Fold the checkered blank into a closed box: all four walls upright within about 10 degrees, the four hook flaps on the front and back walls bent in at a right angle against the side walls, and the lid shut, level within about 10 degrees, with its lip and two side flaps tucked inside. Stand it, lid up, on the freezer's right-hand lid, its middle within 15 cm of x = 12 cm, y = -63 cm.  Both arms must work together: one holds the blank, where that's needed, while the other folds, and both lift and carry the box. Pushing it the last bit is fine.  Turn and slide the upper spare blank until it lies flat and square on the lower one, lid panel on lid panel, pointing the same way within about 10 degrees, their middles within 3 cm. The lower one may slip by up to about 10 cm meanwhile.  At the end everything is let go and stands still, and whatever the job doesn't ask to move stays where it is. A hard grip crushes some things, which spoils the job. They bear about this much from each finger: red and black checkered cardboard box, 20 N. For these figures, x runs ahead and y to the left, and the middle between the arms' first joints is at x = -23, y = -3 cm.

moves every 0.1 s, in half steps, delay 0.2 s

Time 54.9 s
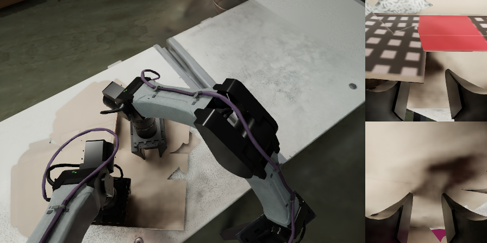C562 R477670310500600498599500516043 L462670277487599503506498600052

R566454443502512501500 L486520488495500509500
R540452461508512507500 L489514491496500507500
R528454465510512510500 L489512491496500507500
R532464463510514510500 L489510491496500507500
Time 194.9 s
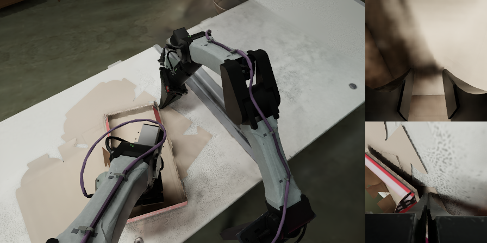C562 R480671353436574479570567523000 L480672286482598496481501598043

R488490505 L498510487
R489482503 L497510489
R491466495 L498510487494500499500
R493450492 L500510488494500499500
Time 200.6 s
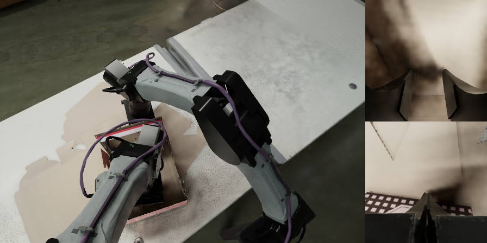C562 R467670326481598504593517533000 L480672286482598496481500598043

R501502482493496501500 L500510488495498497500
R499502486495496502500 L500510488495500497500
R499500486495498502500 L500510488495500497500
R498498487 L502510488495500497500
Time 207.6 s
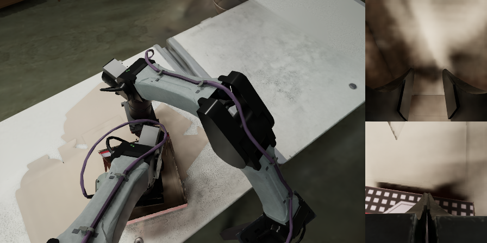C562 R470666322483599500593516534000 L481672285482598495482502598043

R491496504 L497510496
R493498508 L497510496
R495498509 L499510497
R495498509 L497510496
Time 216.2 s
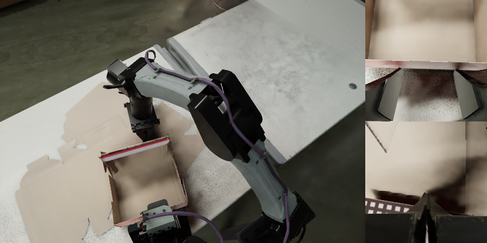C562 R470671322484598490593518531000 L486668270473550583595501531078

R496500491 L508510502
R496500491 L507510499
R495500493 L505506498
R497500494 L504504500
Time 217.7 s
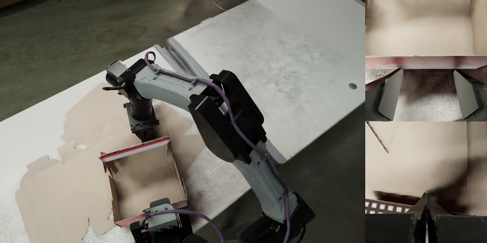C562 R469671322484598492594518530000 L487670270476551582596500528078

R500500496
R500500496
R500500496
R500500496
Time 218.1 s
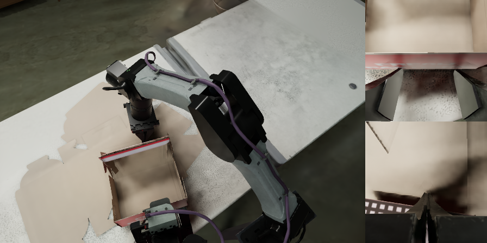C562 R469671322484598492594518530000 L487670270476551582596500528078

R500500496
R500500496
R500500496
hold
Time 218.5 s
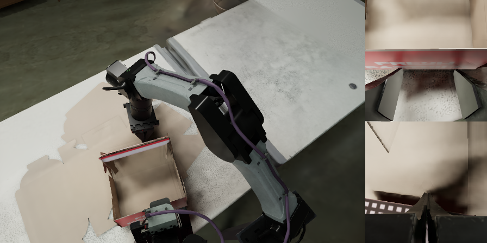C562 R469671322484598491594518530000 L487670270476551583596500528078

hold
hold
L497502496
L497502496
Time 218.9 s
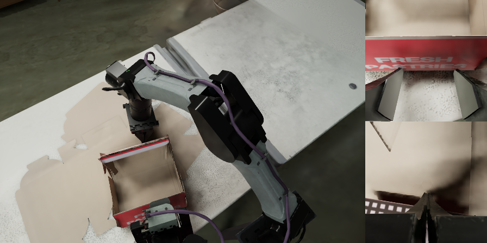C562 R469671321483598491593519530000 L487670270476551583596500528078

L497502496
R503500502 L499502493
R503500504 L501500487
R502500505 L502502485
R502500505 L498504487
R501500507 L496504491
R497500510 L495502497
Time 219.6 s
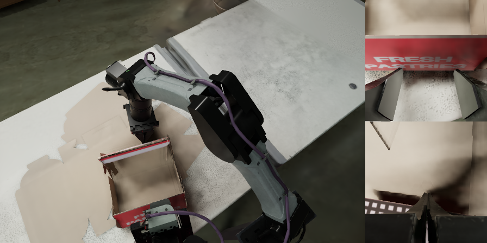C562 R469671321484598490594518530000 L487670270476551583596500528078

R497502510 L496502500
R497502510 L496502500
R497502510
R497502510
R497502510
R498504508
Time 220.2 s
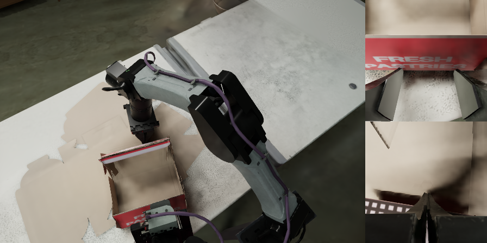C562 R470670321484598490594518530000 L487670270476551583596500528078

R498504508 L497502498
R501506507
R501506507
R500506504
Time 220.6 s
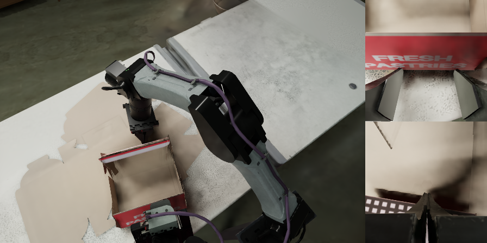C562 R469670321484598490594519530000 L487670270476551583596500528078

R501506503
R499506502
R501506503
R501506503
R500506504
R499506502
R499506502
R499504502
R500502504
R498502503
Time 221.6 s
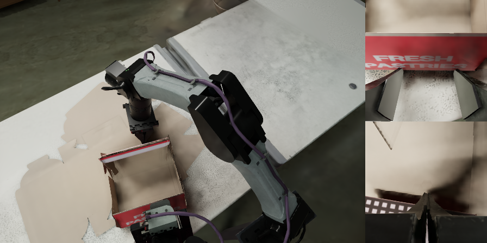C562 R469670321484598490594518530000 L487670270476551583596500528078

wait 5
R502498497 L500502500
R502500492 L500504500
R503492490 L502504501
R506486490
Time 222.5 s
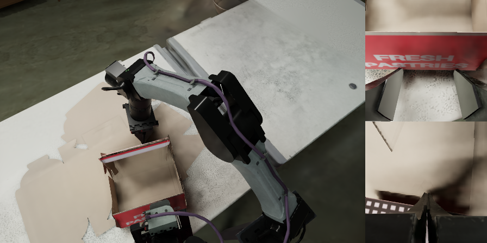C562 R469671321483598490593519530000 L487671269476551582596501528078

R510478487503500499500
R511472485
R509468484
R504458484505500503500
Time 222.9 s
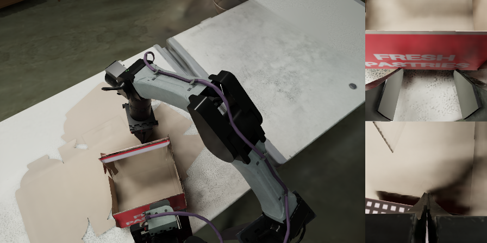C562 R469671321484598490594518530000 L487671269475551582596501529078

R505450482507500504500
R506448481507500504500
R506448481505502503500
R506456481
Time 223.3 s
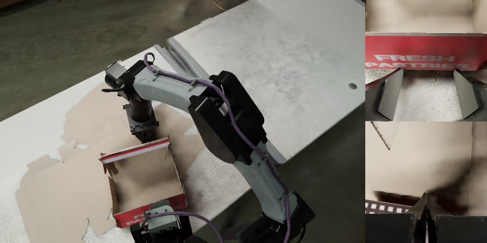C562 R470670321484598492593517531000 L487671270475551582596500529078

R506464481
R506468481
R505468482
R505468482
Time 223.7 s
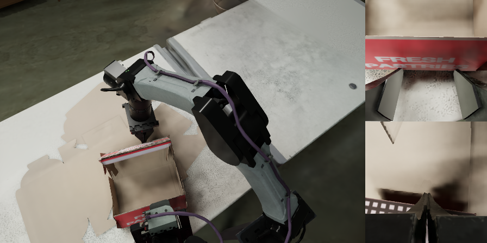C562 R470668321484599494593517531000 L487671270475551582596500529078

R506468481
R505470482
R504480484
R505494487
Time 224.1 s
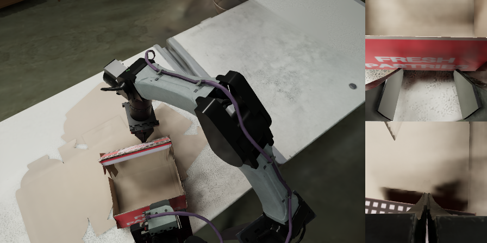C562 R470666321483598496593518531000 L487671270475551582596500529078

R509504489495500497500
R510506490495500497500
R509504489495500497500
R506502490494500499500
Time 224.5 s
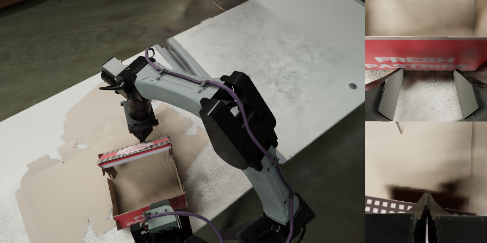C562 R469664320482598497593518531000 L487671270475551582596500529078

R504500493
R504500493
R503500495
R503500495
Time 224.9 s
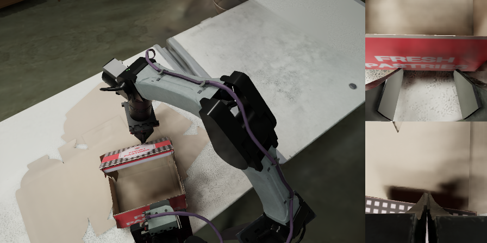C562 R470664319483598496594518531000 L487671270475551582596500529078

R503500495
R502500497
R502500497
hold
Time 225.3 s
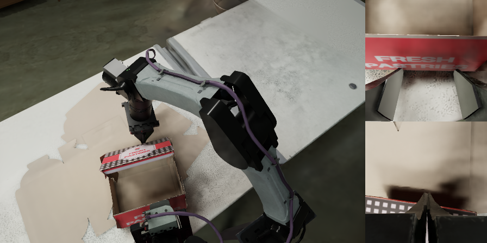C562 R470664319482598495593518530000 L487671270475551582596500529078

hold
hold
hold
R498502508
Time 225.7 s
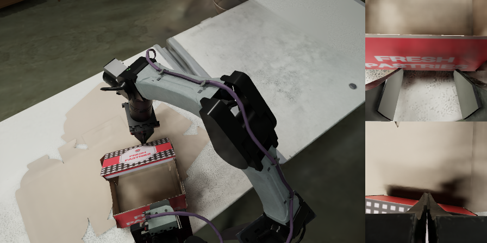C562 R470664318482598493593519530000 L487671270475551582596500529078

R497502510
R494502510
R494502510
R496498507506500501500
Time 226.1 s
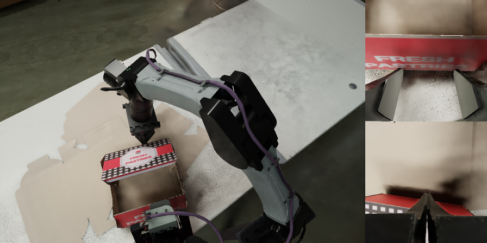C562 R471664317483598492594518530000 L487671270475551582596500529078

R497492501506500501500
R499486493506500501500
R502480488506500501500
R502474480508500502500
R502474480508500502500
R499478486508502502500
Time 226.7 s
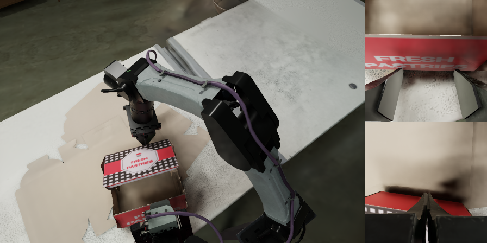C562 R472663315484598492593518531000 L487671270476551582596500528078

R498482492506502501500
R500486496506504501500
R501486494506504501500
R502486497506504501500
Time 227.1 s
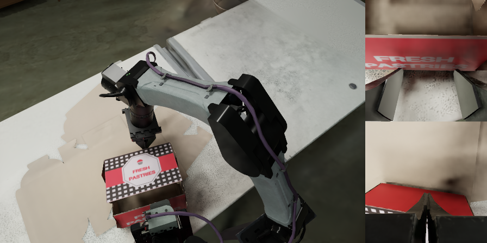C562 R472661312484598492593518532000 L487671270476551582596500528078

R497486496505504503500
R499486497505504503500
R498488499505504503500
R495488502505502503500
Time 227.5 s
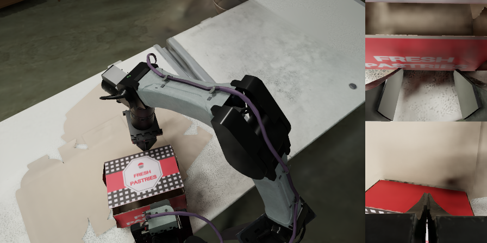C562 R473660310484598491593518531000 L487671270476551582596500528078

R493490505507502504500
R494490506507502504500
R494490506505502503500
R493490508507502504500
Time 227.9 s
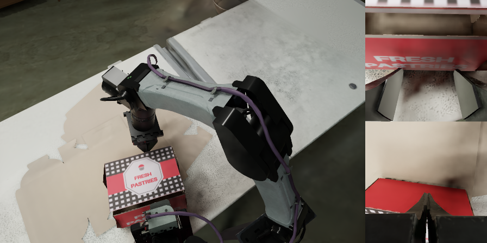C562 R474660309484598491593518531000 L487671270476551582596500528078

R492492510507502504500
R492492510505502503500
R492496510
R493500508
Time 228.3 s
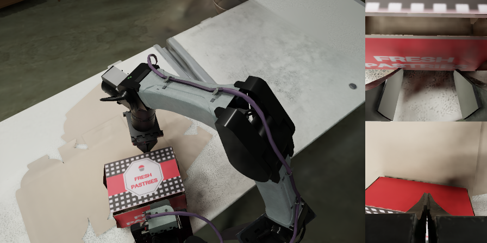C562 R474658308484598492593518531000 L487671270476551582596500528078

R493500508
R493500508
R493500508
R494500506
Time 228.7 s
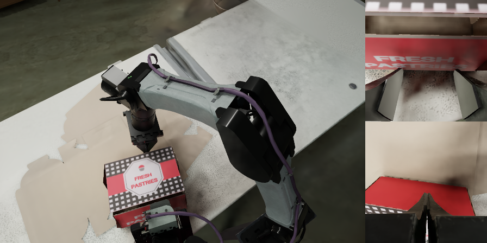C562 R474658309484598492594518531000 L487671270476551582596500528078

R494500506
R494500506
R495500504
R495500504
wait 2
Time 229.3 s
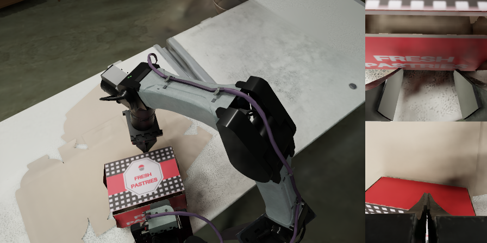C562 R473658309483598493593518531000 L487671270476551582596500528078

R502504501
R503504499
R503504499
R503504499
R503504499
R504504493
R506504485497500498500
R510506478
R511508472493500496500
R511506472493500496500
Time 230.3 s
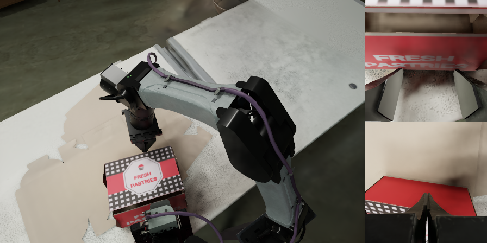C562 R472658309482598493593519531000 L487671270476551582596500528078

R510500474494500499500
R512502470493500496500
R512500470493500496500
R510498469492500498500
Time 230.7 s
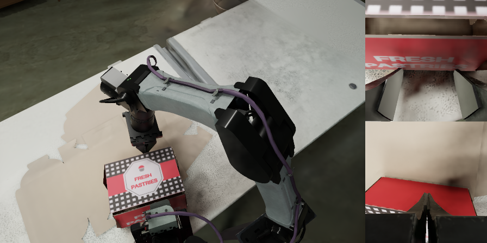C562 R473659308483598493593518531000 L487671270476551582596500528078

R514498467492500498500
R516498468490502497500
R512496470491500500500
R507490474493500501500
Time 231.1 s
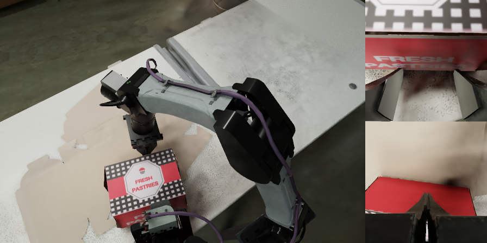C562 R474660307485598491594517530000 L487671270476551582596500528078

R507490474493500501500
R507490474493500501500
R507490474493500501500
R505490478493500501500
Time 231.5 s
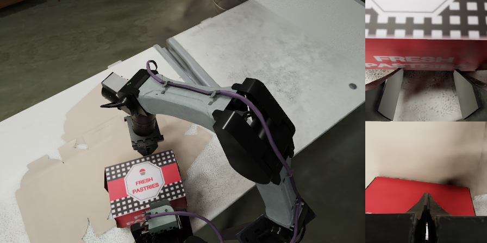C562 R474661306486599491594516530000 L487671270476551582596500528078

R503492486
R503496490
R507500492
R506500494
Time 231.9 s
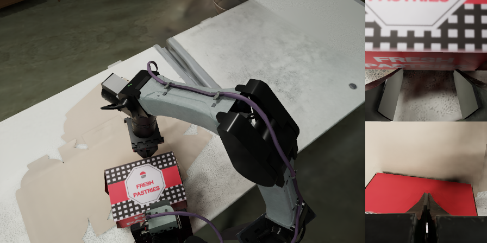C562 R474660304484598489594518530000 L487671270476551582596500528078

R507500495
R506500497
R504500497
R504500497
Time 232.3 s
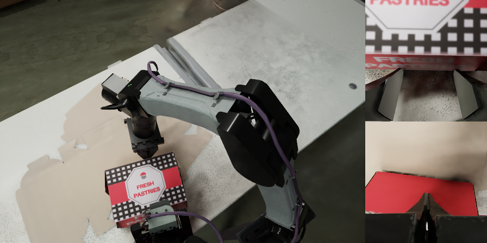C562 R474659303484598488594518529000 L487671270476551582596500528078

hold
hold
hold
hold
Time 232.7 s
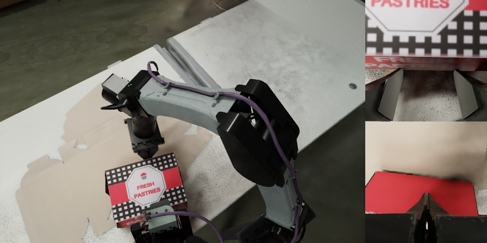C562 R475659303485598488594518529000 L487671270476551582596500528078

hold
hold
hold
hold
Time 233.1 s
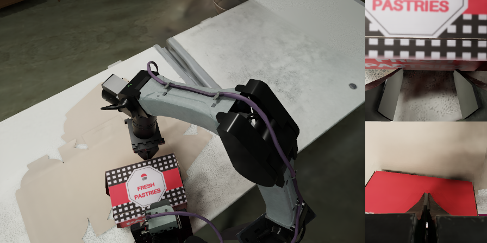C562 R475659303485598488594518529000 L487671270476551582596500528078

R499500511 L499492497
R495498520 L500486496
R492482527503500502500 L501472489503498502500
R487466536 L504458484510498503500
R486450533507498504500 L508436490523498504500
R491442529508498502500 L504418500535494503500
R500462521506500501500 L496428507533492502500
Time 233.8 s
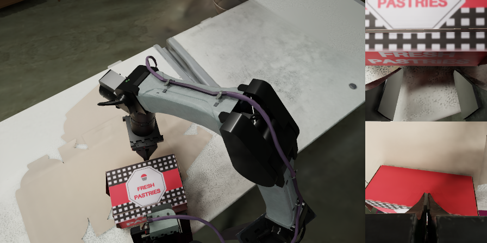C562 R474655304485598488594518529000 L487669267476551583597504526078

R506480515507500499500 L491446509528490504500
R506492510507500499500 L488462509521492503500
R504492509508500502500 L491464511520494502500
R502494508510500503500 L498462515522496498500
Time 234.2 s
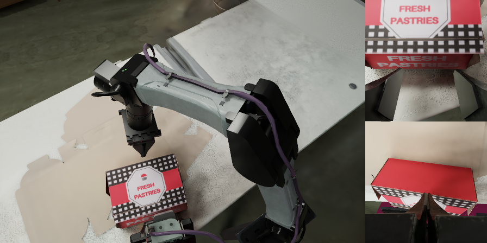C562 R473649304484598488594518530000 L487661267474541588596503527078

R503498511510500503500 L503462515522496494500
R497500514510500503500 L506466515518496492500
R492502518510500503500 L507470513517496491500
R490502517508500502500 L508470511515496490500
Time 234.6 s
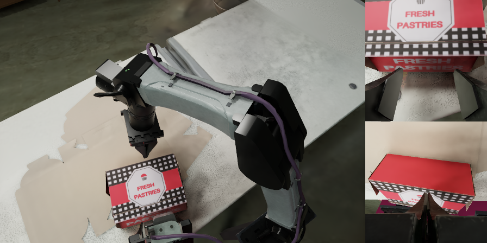C562 R475648303484598488594519530000 L486660267472537589596506527078

R491502520510500503500 L508472511515496490500
R491502520510500503500 L508472511515496490500
R490502517508500502500 L507476508512496491500
R488502516507500504500 L506484506508498493500
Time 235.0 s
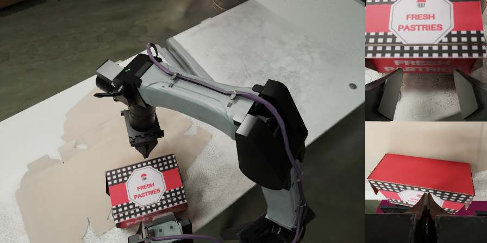C562 R475648303485598489594518530000 L486658268472535589596505528078

R488502514506500506500 L503492504
R489500512504500505500 L503498502
R491500509
R495500504
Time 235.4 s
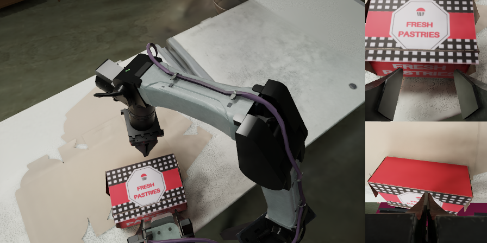C562 R475648304484598491594518530000 L487656269472532591596501529078

R495500504
R496500503
hold
hold
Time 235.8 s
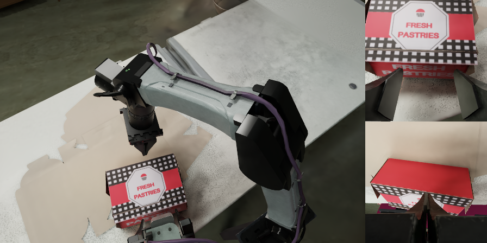C562 R474648305483598492594518530000 L487656269472531591596500529078

R502504501
R501504498
R501504498
R501504498
hold
R501504498
R501504498
R501504498
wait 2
R503504499
R505510491 L498502503
R507514483 L497504505
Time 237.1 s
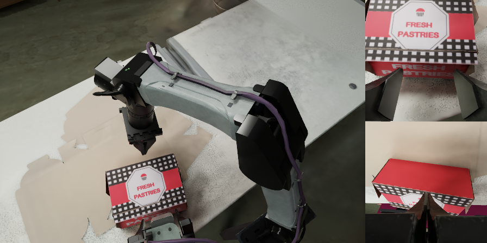C562 R474647305483598493593519530000 L487656269472531591596500529078

R508516482 L497502505
R507516483 L498502508
R501512489 L499502511
R502510492 L499502511
R502508492 L497502514
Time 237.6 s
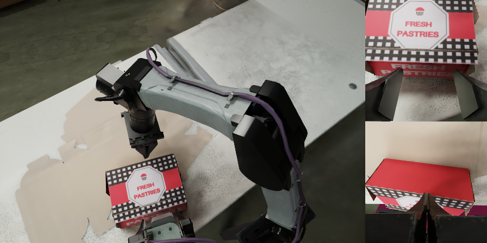C562 R475650303485598491594517531000 L487656269472532591596500529078

R502506492 L495500518
R502502492 L495498518
R502500492 L495498518
R505500491 L499496513
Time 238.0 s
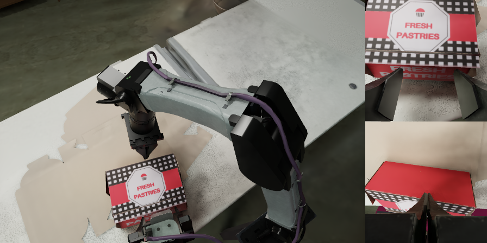C562 R474652304484598492593518531000 L486657271472532590595500530078

R505498491 L500498509
R505498491 L501498507
R505498491 L499498506
R503496490 L499498506
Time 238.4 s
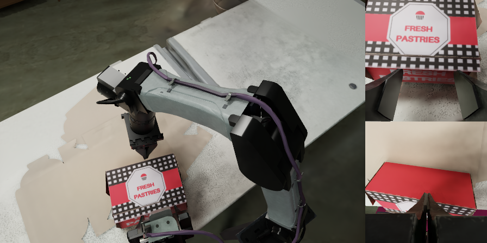C562 R474653304484598492593518531000 L486657272472532591595500530078

R501490494 L497498505
R500488496 L498498503
R502488497 L498498503
R502492497 L501496503
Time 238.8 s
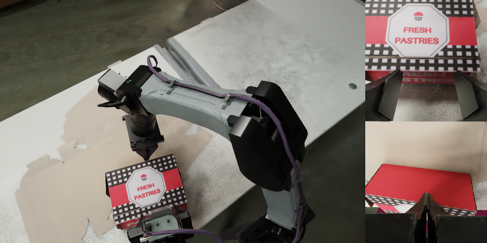C562 R475654303484598492594518530000 L486657272473532591596500529078

R504496497 L501498503
R504500497
R504500497
R502500497
